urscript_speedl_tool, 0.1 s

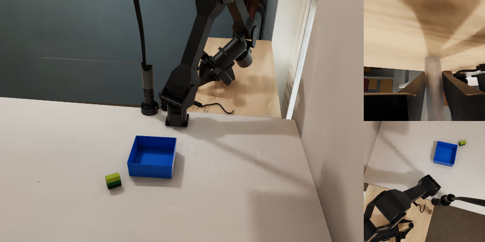R 54 551 1017, -73 62 -27, 33 -3 -94, 17. Camera 581, 0 57 82, 100 0 0

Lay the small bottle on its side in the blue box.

speedl(in_tool([-0.029, 0.001, -0.031, 0.00, 0.23, 0.01]), a=5)
rq_move(255)
